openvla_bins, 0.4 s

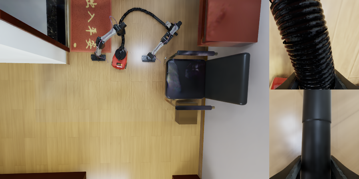R 453 -879 1848, -43 -50 75, 56 -80 -21, 34. L -150 -713 1671, 18 -19 97, 97 -14 -21, 37. Camera 1911, 6 7 -100

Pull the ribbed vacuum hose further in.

128 128 128 129 128 128 0 128 128 128 128 128 128 0
